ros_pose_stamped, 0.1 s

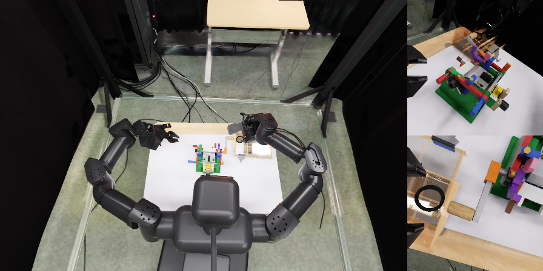R 526 -175 171, 11 16 -98, 94 30 16, 57. L 472 196 210, 5 -81 -59, -58 46 -67, 15. Camera -88 36 1337, 46 1 -89, 3 -100 1
right_pose: {position: {x: 0.5259, y: -0.1749, z: 0.1709}, orientation: {x: -0.582, y: -0.807, z: -0.099, w: 0.003}}
right_gripper: {position: 0.0567}
left_pose: {position: {x: 0.4721, y: 0.1959, z: 0.2102}, orientation: {x: 0.284, y: -0.845, z: 0.437, w: 0.117}}
left_gripper: {position: 0.0153}

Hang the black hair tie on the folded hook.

right_pose: {position: {x: 0.5305, y: -0.1747, z: 0.1711}, orientation: {x: -0.541, y: -0.840, z: -0.040, w: 0.001}}
right_gripper: {position: 0.0579}
left_pose: {position: {x: 0.4721, y: 0.1960, z: 0.2103}, orientation: {x: 0.284, y: -0.845, z: 0.438, w: 0.117}}
left_gripper: {position: 0.0152}
